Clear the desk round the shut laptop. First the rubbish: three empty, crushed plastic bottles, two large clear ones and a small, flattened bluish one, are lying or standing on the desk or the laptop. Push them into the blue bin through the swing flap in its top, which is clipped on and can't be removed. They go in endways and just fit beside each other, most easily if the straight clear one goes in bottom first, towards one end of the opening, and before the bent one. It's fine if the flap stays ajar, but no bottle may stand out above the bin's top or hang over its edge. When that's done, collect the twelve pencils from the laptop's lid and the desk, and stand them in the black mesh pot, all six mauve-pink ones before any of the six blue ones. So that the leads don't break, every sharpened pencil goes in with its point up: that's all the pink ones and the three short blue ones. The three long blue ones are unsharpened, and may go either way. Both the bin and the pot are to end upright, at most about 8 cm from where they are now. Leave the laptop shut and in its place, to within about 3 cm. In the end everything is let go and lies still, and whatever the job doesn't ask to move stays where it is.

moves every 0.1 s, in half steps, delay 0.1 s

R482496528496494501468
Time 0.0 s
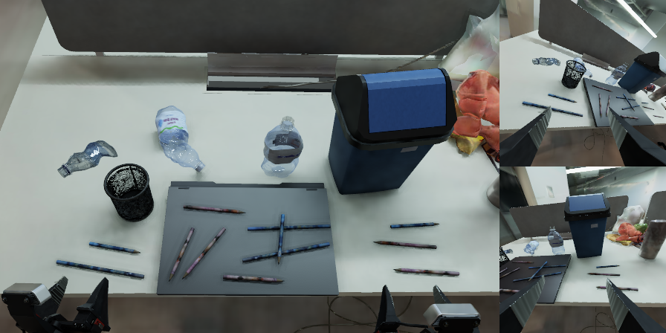C555 R570672312494510599599513504088 L432681317525518595590459484088

R464492557493488502468
R446470590496486501480
R438450608502490501500
R433450617500494500500
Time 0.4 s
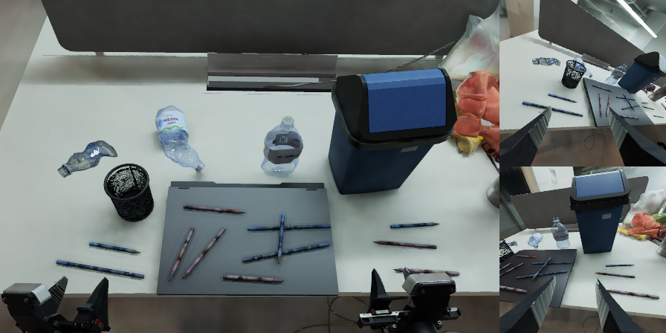C555 R562675323486522597598514511056 L432681317525518595590459484088

R433458617498498499500
R434464615494500498500
R434470613492502497500
R435476611489506496500
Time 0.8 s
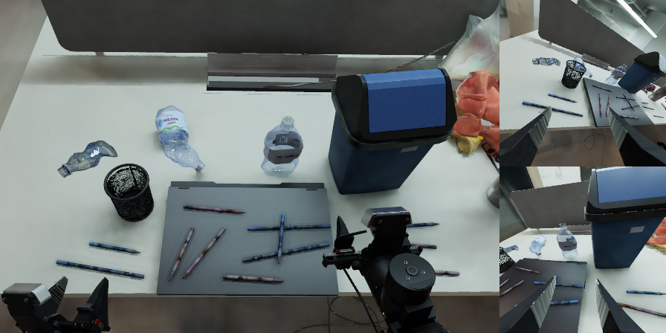C555 R547668348483527595598512514056 L432681317525518595590459484088

R435480611487508494500
R438482610488510492500
R438484610488512492500
R442488609490510492500
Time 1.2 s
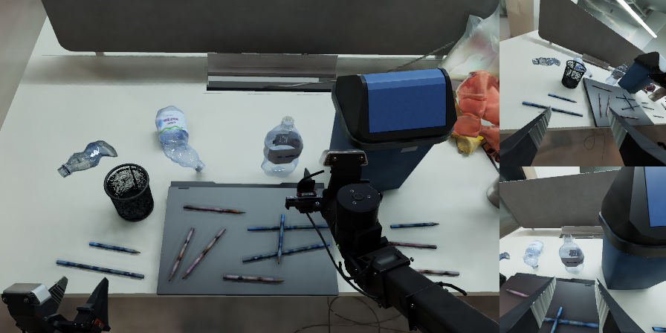C555 R533664371488535593599509509056 L432681317525518595590459484088

R449490607492510493500
R462492586494508494500
R474494565495506496500
R489496532
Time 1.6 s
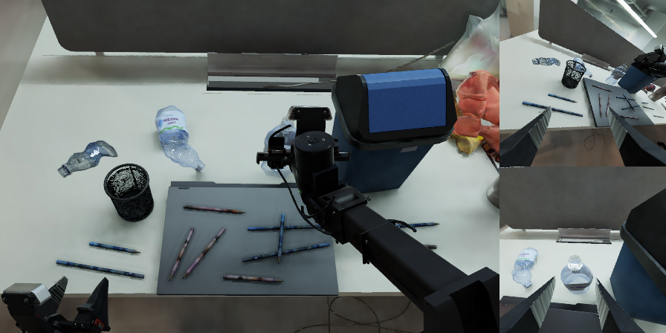C555 R524664389493539592600506506056 L432681317525518595590459484088

R499496510
R502494501
R502490501
R502492501
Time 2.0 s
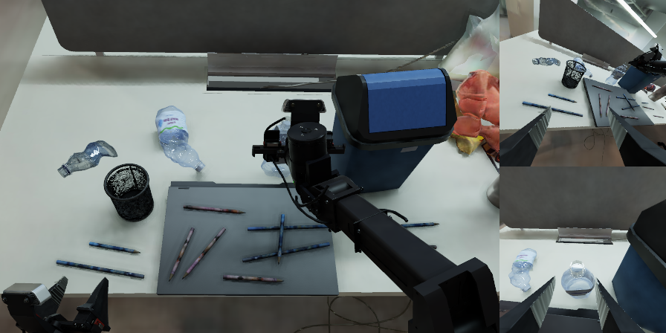C555 R524664390493540591600505505056 L432681317525518595590459484088

R502492501
R502492501
R500494500
hold
hold
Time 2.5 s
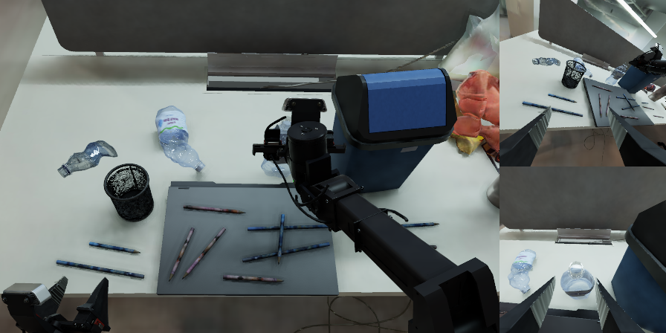C555 R524664390494540591600505504056 L432681317525518595590459484088

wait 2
R497518520
R495536540
R494548549
R497546546
R497520528
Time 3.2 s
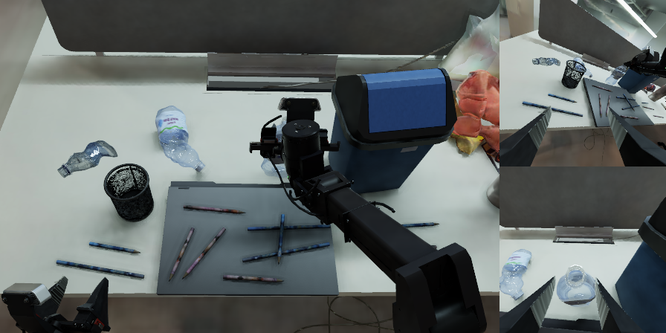C555 R523671397495541591600505503056 L432681317525518595590459484088

R496504511
R497496503
R497498503
R497498503
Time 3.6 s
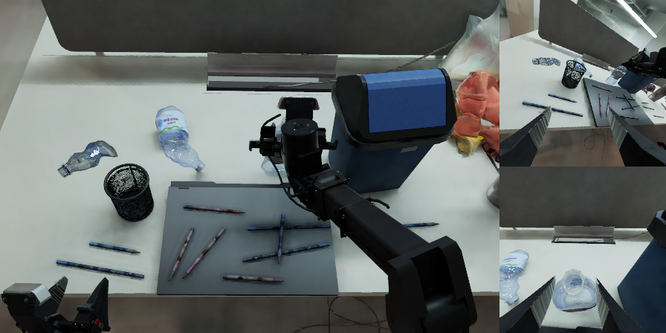C555 R523672398495541591600505503056 L432681317525518595590459484088

hold
hold
hold
hold
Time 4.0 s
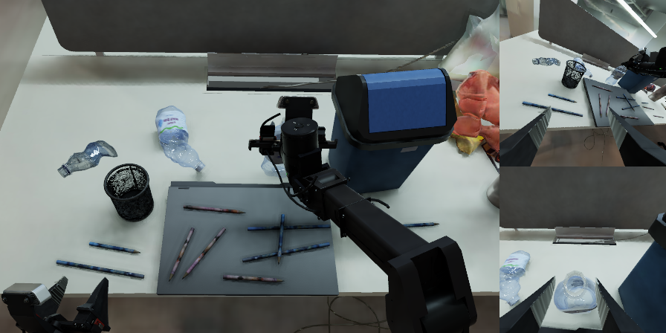C555 R523672399494540591600506504056 L432681317525518595590459484088

hold
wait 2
R500500500502502501460
R500500500502502501460
R501502498500502500460
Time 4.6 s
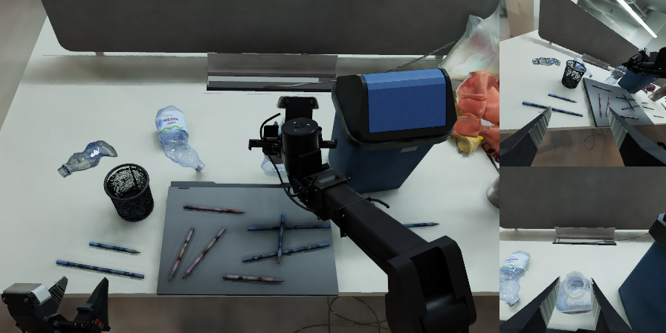C555 R523671399494539592600506504034 L432681317525518595590459484088

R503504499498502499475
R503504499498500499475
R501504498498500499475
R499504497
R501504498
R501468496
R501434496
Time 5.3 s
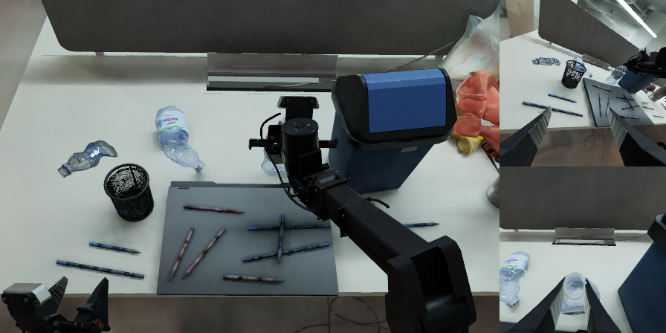C555 R523671399494540591600505504026 L432681317525518595590459484088

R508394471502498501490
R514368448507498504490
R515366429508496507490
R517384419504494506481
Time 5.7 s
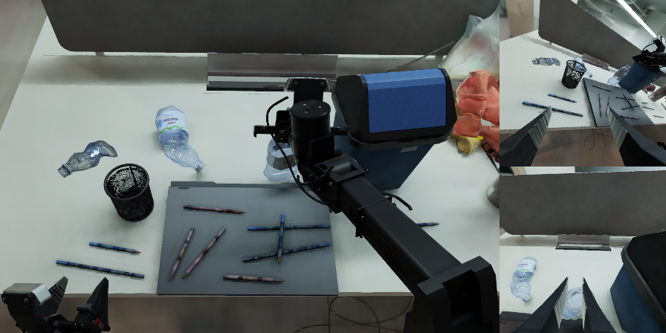C555 R525653393494538592600506504009 L432681317525518595590459484088

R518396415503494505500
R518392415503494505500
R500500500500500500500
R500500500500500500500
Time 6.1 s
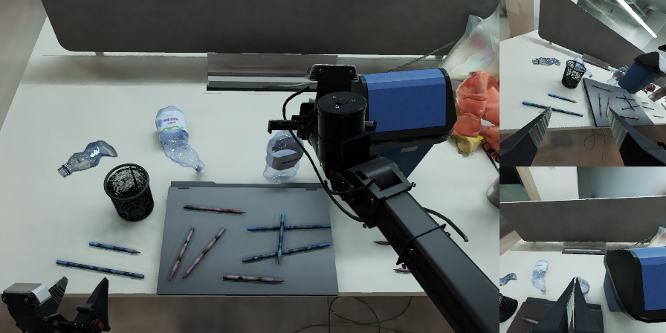C555 R528633380490535593599509507000 L432681317525518595590459484088

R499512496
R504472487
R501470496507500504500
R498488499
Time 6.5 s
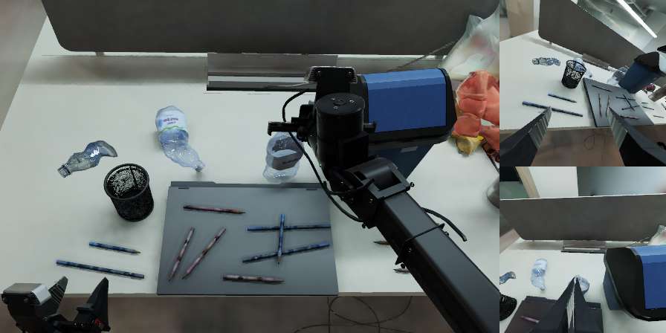C555 R529635380491537592599508507000 L432681317525518595590459484088

R498490499
R498490499
R493522515497500501540
R487556527492502499540
R480604542484504499540
R479630550478506497525
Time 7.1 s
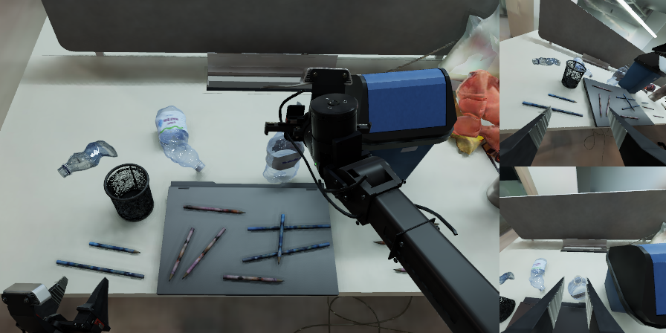C555 R527642383492540591600508505036 L432681317525518595590459484088

R480616552484506499511
R485594552489504501500
R490564549
R495548547
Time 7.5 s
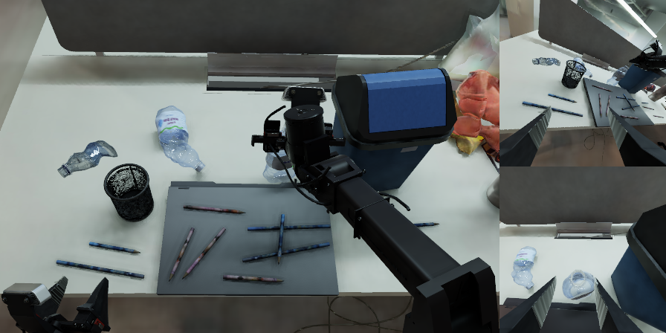C555 R524664392495550586600507502054 L432681317525518595590459484088

R499524529
R498506512
R497496503
R497496503
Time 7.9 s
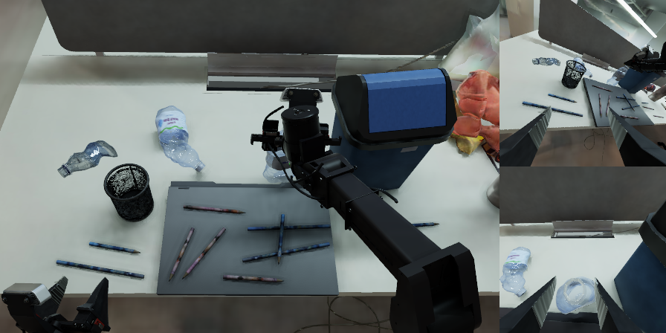C555 R524669396496550586600507501054 L432681317525518595590459484088

R496498501
R496500501
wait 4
R500508500
R501514498499502497500
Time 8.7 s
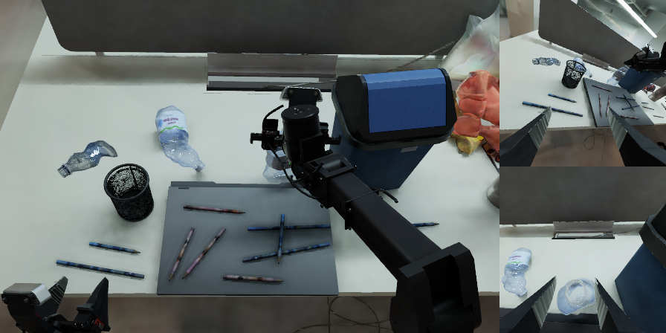C555 R524668397495549587600508501054 L432681317525518595590459484088

R501518498497502497500
R503522497495502496500
R504522495495502496500
R506522496495502496500
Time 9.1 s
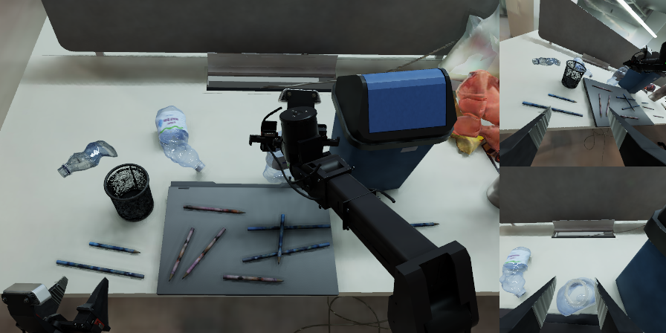C555 R523670397495550586600507501054 L432681317525518595590459484088

R506518496
R506512496
R505508497
R505506497
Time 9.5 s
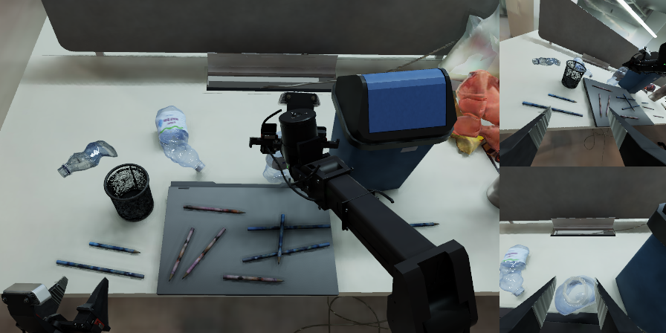C555 R524672396496551586600506501054 L432681317525518595590459484088

R505506497
R503508497
R503506497
R503504499
R501502498
hold
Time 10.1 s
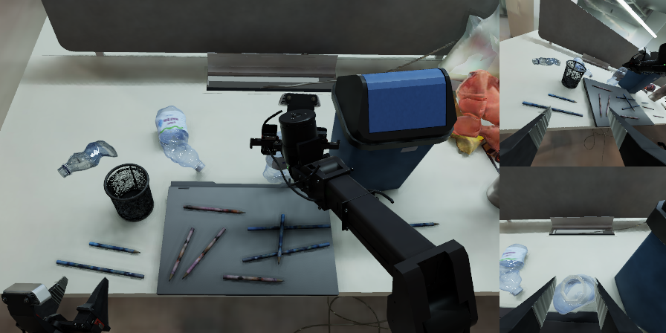C555 R524672396497552585600506500054 L432681317525518595590459484088

hold
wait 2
R500500500500500500460
R500500500500500500460
R500500500500500500460
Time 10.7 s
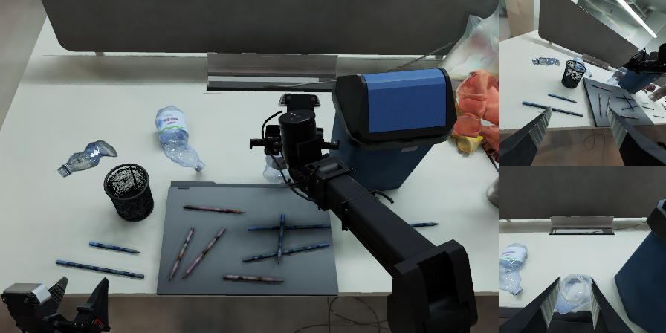C555 R524672396497552585600506500026 L432681317525518595590459484088

R500500500500500500475
R500500500500500500475
R500500500500500500475
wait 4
R500466500
R501434498
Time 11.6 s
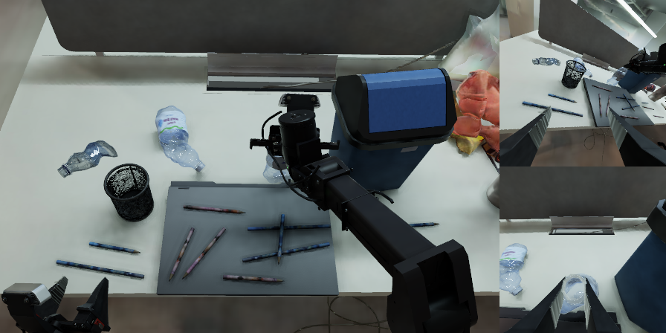C555 R524672396497553585600505500026 L432681317525518595590459484088

R505398474503496503490
R511380449506490506490
R514372429508486509490
R514382420507484511490
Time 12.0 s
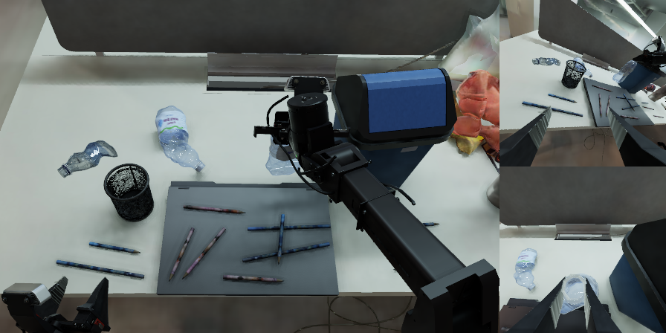C555 R525651389492550586600508505026 L432681317525518595590459484088

R519396418506484508490
R522398417506484508490
R532398418506486508490
R541402417506488508490
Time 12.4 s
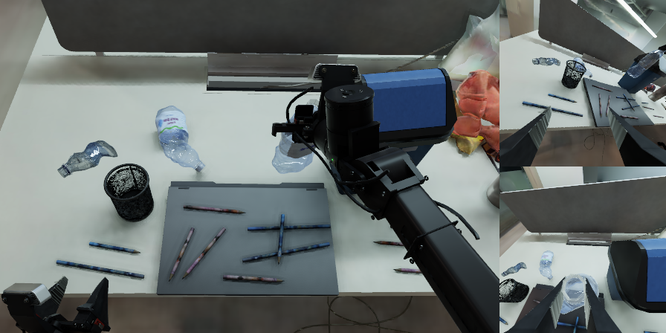C555 R529633375483546587598513513026 L432681317525518595590459484088

R559412421506494506490
R567418426506496506490
R588426445511500506490
R599432462515502507490
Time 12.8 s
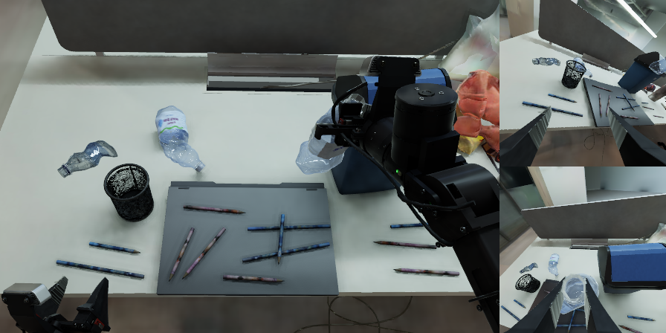C555 R544614360479539589597518515026 L432681317525518595590459484088

R611440491523500506490
R612448512528498505490
R610452531532494500490
R604450535535492497490
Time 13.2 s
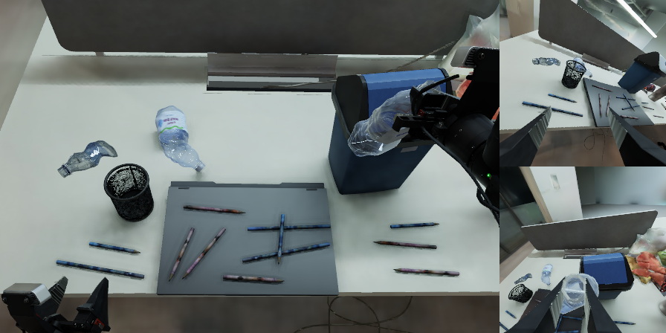C555 R568604361481525595597520514026 L432681317525518595590459484088

R581458529530490493490
R560468522523490493490
R524476510515492494490
R505480504509494497490
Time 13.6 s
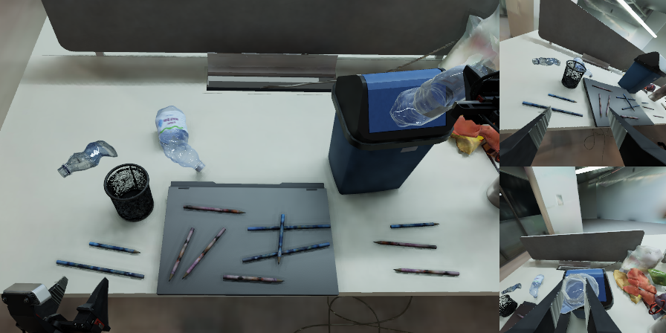C555 R582601366480513597597516518026 L432681317525518595590459484088

R494484500507494498490
R494488500505496497490
R496492499
R498494499
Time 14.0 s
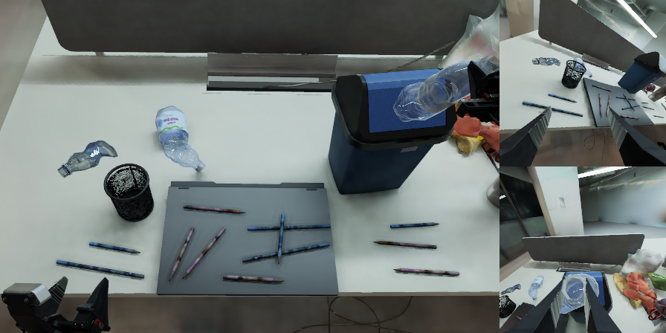C555 R581599366478512597597515520026 L432681317525518595590459484088

R498494499
R498494499
hold
hold
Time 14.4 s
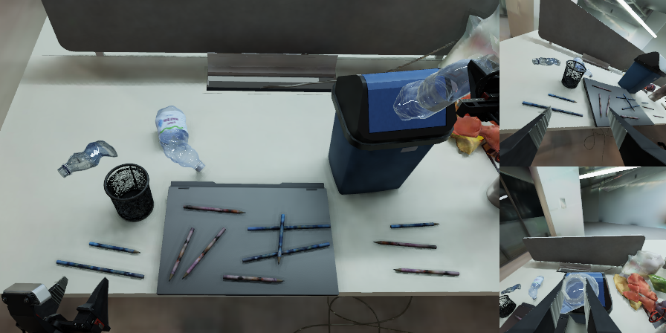C555 R581598366477511597597514521026 L432681317525518595590459484088

hold
hold
R497518509
R492536518
R490550524
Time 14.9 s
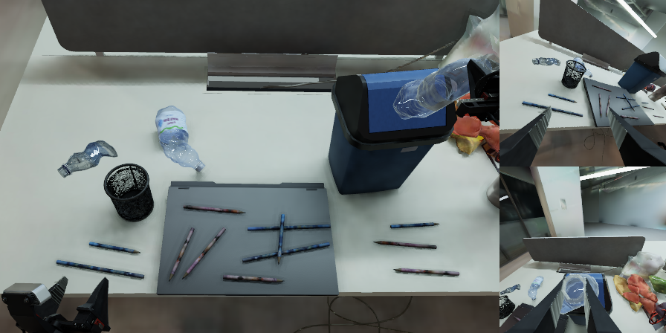C555 R580601367476510597597514522026 L432681317525518595590459484088

R492550525
R491550527
R490554530
R488560534497502501490
